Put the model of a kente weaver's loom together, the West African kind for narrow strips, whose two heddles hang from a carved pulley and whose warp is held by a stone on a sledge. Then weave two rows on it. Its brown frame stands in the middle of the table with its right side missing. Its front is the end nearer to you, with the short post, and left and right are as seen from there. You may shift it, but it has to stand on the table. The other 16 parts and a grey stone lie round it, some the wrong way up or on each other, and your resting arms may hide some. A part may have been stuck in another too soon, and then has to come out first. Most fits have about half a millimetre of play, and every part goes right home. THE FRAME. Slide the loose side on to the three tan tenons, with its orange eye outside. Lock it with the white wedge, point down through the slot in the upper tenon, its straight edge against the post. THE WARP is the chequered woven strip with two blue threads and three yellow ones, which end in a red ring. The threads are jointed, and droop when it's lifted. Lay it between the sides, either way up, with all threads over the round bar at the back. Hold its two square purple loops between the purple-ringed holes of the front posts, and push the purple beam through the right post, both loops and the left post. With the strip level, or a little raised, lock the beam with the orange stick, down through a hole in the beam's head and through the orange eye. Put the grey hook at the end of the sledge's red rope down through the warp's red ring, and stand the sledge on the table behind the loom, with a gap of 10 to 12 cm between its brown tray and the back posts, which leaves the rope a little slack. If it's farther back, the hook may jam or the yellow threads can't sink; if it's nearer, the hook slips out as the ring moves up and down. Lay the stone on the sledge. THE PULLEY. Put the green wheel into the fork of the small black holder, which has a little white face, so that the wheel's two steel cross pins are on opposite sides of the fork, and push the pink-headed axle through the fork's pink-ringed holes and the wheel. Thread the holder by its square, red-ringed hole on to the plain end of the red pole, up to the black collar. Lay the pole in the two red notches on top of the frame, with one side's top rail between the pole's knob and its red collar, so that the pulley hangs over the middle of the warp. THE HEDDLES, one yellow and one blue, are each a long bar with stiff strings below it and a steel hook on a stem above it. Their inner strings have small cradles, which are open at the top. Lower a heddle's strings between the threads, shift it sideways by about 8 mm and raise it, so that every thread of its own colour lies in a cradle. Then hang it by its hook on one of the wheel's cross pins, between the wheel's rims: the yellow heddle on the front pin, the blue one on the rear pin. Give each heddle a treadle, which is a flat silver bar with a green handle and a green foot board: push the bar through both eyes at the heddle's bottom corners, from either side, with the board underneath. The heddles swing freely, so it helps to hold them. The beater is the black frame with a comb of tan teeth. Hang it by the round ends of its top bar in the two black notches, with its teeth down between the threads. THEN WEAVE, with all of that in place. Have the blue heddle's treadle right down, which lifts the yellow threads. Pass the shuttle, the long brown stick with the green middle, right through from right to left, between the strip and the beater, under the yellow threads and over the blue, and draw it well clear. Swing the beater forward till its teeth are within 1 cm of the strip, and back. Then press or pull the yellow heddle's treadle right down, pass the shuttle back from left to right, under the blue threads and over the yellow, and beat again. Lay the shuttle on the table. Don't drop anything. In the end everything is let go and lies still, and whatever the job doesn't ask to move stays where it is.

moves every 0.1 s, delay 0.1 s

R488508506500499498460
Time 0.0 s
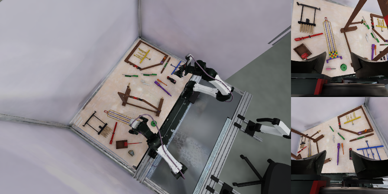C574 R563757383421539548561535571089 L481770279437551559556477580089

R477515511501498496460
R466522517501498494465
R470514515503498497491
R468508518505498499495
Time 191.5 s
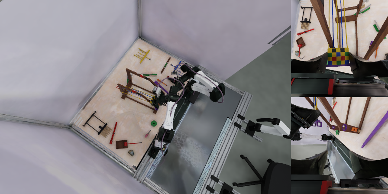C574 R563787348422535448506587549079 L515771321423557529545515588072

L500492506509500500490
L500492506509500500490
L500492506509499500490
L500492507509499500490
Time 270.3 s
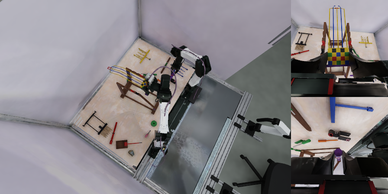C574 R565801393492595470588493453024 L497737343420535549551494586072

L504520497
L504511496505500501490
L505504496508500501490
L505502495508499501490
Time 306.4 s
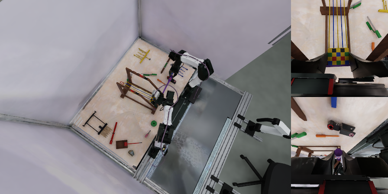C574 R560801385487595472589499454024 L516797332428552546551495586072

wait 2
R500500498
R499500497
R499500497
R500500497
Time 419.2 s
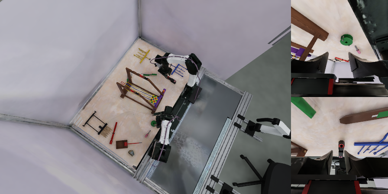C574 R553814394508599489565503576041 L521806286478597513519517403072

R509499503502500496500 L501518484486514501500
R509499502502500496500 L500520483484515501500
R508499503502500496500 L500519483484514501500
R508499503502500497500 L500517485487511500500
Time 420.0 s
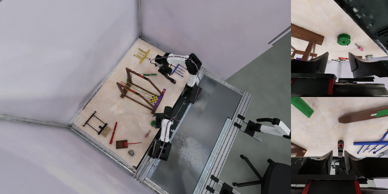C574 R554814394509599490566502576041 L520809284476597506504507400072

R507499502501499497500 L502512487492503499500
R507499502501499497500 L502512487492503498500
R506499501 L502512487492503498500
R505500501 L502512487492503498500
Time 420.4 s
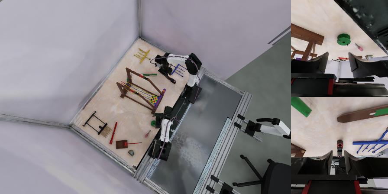C574 R555814394511599490565500576041 L520809284476597506504507400072

R504500501 L502512488492503499500
R504500501 L502512487492503499500
R504500501 L502510489493502499500
R504500501 L502508491494502498500
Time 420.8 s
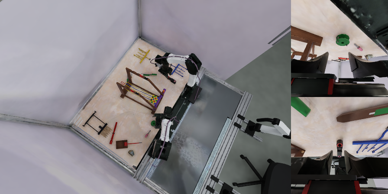C574 R555814394511599491565500576041 L520810283476597504503505400072

R504500500 L502508492495502498500
R503500500 L502508492495502498500
R503500500 L503508492495502499500
R503500500 L503507492495502499500
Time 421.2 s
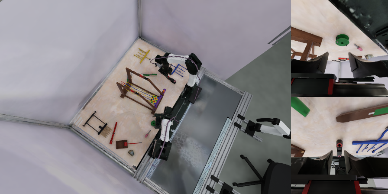C574 R555814395511599491565499576041 L520810283476597503503504400072

R503500500 L502507492495501499500
R503500500 L502507492495501499500
R503500500 L502507492495501499500
R502500500 L502507492495501499500
L502507492495501499500
L502507492495501499500
L502507493496501499500
L501505495497501499500
L501503497
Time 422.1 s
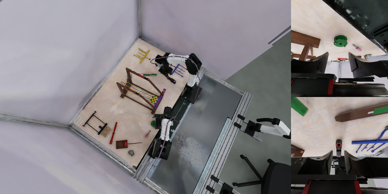C574 R556814395512599491565499576041 L520811282477597501503501400072

L501501499
hold
R501508499
R502515499
R502520499
R500522501
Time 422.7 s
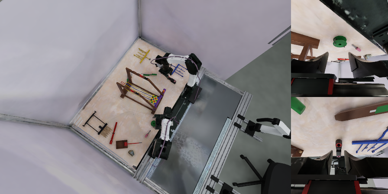C574 R557815394513599490565499576041 L520812281477597500503500400072

R497521503501501501500
R496518503
R496516503
R497515502
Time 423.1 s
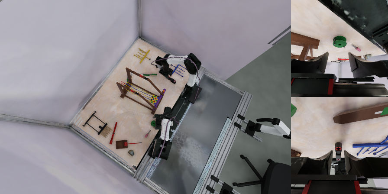C574 R557819394513599490565499576041 L520812281477597499502500400072

R498516502
R499517501
R499517501
R498514501
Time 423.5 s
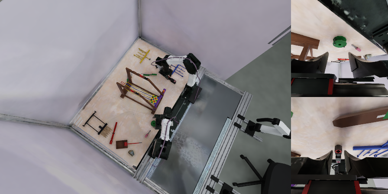C574 R557822394512599491565499576041 L520812281477597499502500400072

R498511502
R498508502
R498507501
R499507501
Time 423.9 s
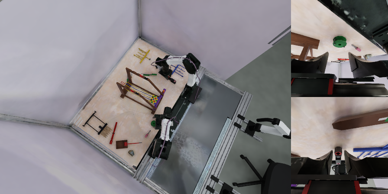C574 R557823394512599491565499576041 L520812281477597499502500400072

R499507501
R499507501
R499507501
R499507501
R499506500
R500504500
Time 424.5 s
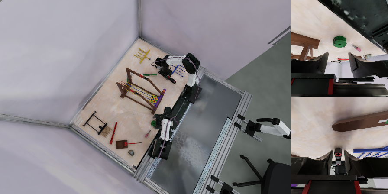C574 R557824395512599491565499576041 L520812281477597499502500400072

hold
hold
hold
R500500499500501500460
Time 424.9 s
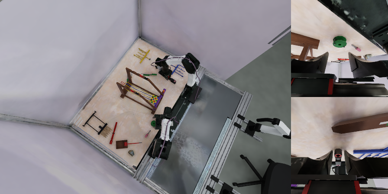C574 R557825395512599491565499576041 L520812281477597499502500400072

R500500499500501500460
R500500499500501500473
R500500499500501500475
R500500499500501500475
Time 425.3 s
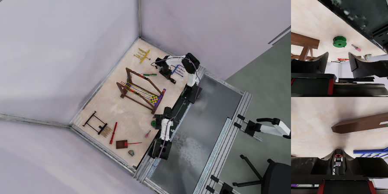C574 R557825395512599491565499576025 L520812281477597499502500400072

R500500499500500500475
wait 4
R500487500500501500490
R499475500500502500490
R498469500500506500490
R495464502501510501490
R492468504502517503490
R493475504501522502490
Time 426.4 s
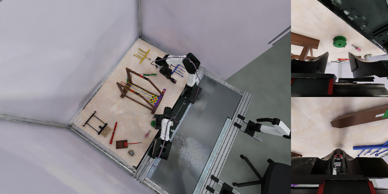C574 R557820395513599490569498573025 L520812281477597499502500400072

R493482503500526502490
R491486503500527502490
R488488502500528503490
R486488502500528503490
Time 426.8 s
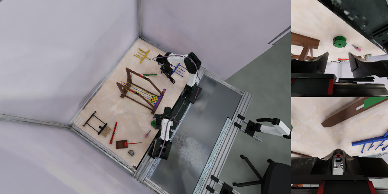C574 R557818396512599489583496555025 L520812281477597499502500400072

R485488503500529504490
R484489504500530504490
R484489505501530504490
R483490506501530504490
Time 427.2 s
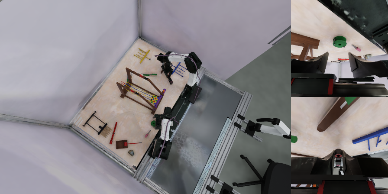C574 R556818396510599486595495532025 L520812281477597499502500400072

R482490506502529505490
R483490506502530505490
R483490506502530505490
R485490505501530505490
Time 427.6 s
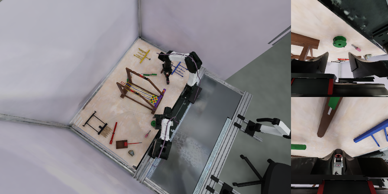C574 R553818398506599485600495505025 L520812281477597499502500400072

R486490504501530505490
R486490504501530504490
R486490504501530504490
R485490505501530505490
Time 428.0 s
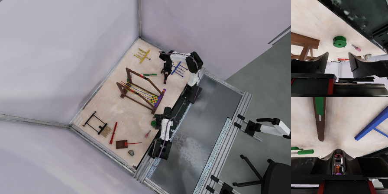C574 R552819399502599485597495478025 L520812281477597499502500400072

R486491505501530505490
R486490506501530505490
R485490506502530505490
R485490507502530505490
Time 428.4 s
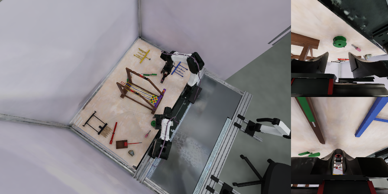C574 R550819399498599486588495453025 L520812281477597499502500400072

R486491507501529505490
R486491507501528505490
R487495506501524505490
R488498506501520504490
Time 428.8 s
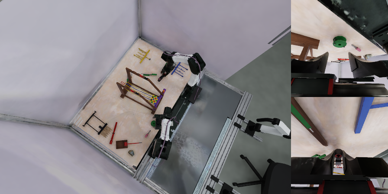C574 R548820400494599488573496432025 L520812281477597499502500400072

R489502505501514504490
R489503505501509505490
R491504503501505505490
R492502502501503504490
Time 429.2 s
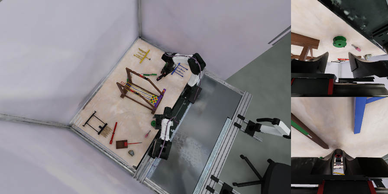C574 R548822400493599489563496423025 L520812281477597499502500400072

R492502502500502503490
R492503502500501503490
R493505501
R495507500
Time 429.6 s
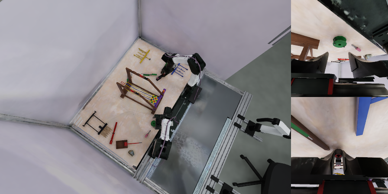C574 R547823401491599491562498422025 L520812281477597499502500400072

R495506499
R495503500
R496502499
R497502500
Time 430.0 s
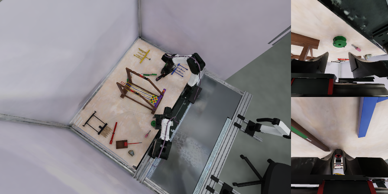C574 R546825401490599490562499422025 L520812281477597499502500400072

R497502499
R497502499
R497502499
R498502500
R498502500
R498502500
R498502499
R497502499
R498502499
R498501500
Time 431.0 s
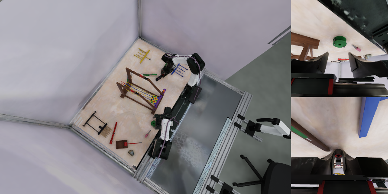C574 R546825401489599490562499422025 L520812281477597499502500400072

R499501500
hold
hold
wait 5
R500501501500500500514
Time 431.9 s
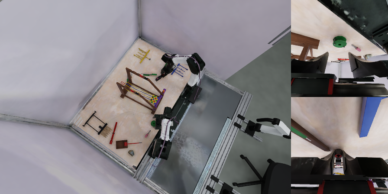C574 R546825401489599490562499422025 L520812281477597499502500400072

R500502501500500500514
R500502501500500500513
R500501501
R500502501
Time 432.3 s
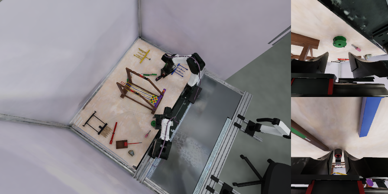C574 R546825401488599489562499422037 L520812281477597499502500400072

R500502501
R500502502
R500502502
R500502502
hold
R500490502
R501479502
R501468502
R501458504
R500461505503500501500
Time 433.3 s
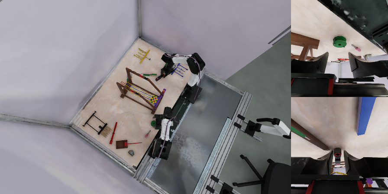C574 R546823400490599488562497422037 L520812281477597499502500400072

R501470503503500501500
R502481502
R502486501
R500486503
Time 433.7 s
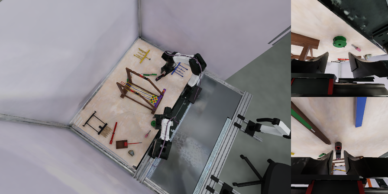C574 R546818401490599488562497422037 L520812281477597499502500400072

R499486504503500502500
R499486504503500502500
R499486504503500502500
R499486504503500502500
R499486504503500502500
R499486504503500502500
R498487505503500502500
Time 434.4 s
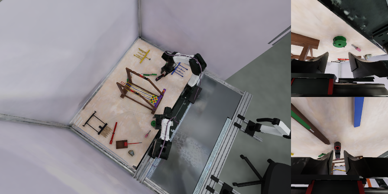C574 R546817400490599488562497422037 L520812281477597499502500400072

R498490505
R499495503
hold
hold
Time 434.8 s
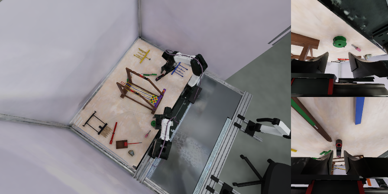C574 R546814401488599490562499421037 L520812281477597499502500400072

hold
hold
R500499502504493503500
R500498502507485505500
R499498503510479508500
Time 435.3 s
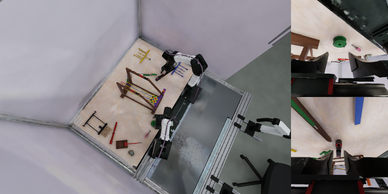C574 R546814401488599491563500422037 L520812281477597499502500400072

R500500502512475509500
R501503500512474509500
R501504500512473509500
R499503501512472510500
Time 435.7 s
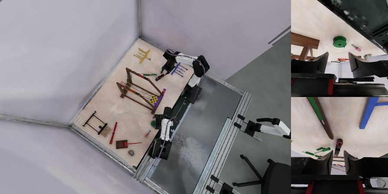C574 R546812402482598497577512437037 L520812281477597499502500400072

R497503502513472510500
R496502502513471511500
R495502501513471512500
R495501501513471512500
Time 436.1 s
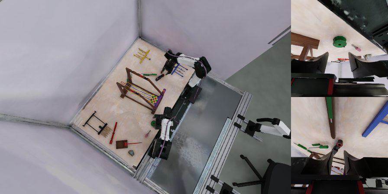C574 R547812403475597504588524459037 L520812281477597499502500400072

R495501500513471512500
R494500500513470512500
R494500501513470513500
R493500501513470513500
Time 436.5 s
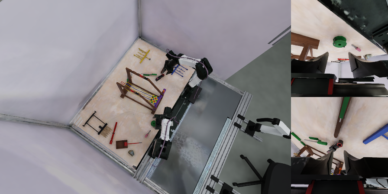C574 R547812403466594507592535484037 L520812281477597499502500400072

R493500501513470513500
R493499500513470513500
R493499500514470514500
R493499500514470514500
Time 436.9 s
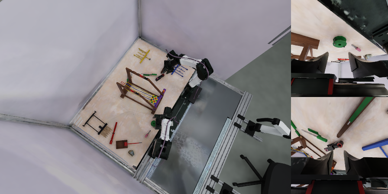C574 R547811404457590506590543510037 L520812281477597499502500400072

R492499500514470514500
R492498500514469514500
R492498499514469515500
R493498499514469515500
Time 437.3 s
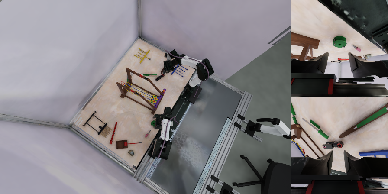C574 R547811404448585504580548536037 L520812281477597499502500400072

R493499498514469515500
R492498498514469515500
R492499497514469515500
R492501496513469514500
